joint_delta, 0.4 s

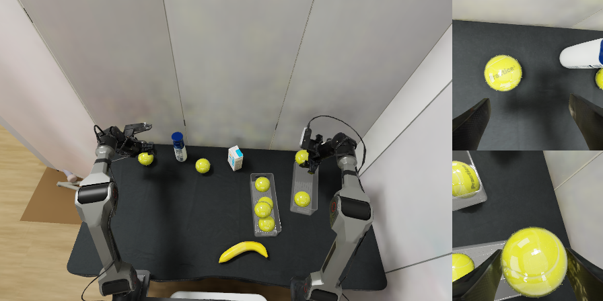R joints -11 120 -106 22 66 -94, 491 -322 156, 30 31 -90, 94 -27 22, 64. L joints 12 124 -103 -21 60 19, 496 348 128, 30 -25 -92, 0 -97 26, 92. Camera -91 0 1060, 55 0 -83, 4 -100 2

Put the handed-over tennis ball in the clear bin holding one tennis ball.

R485525492476475464485 L501532485531456531501
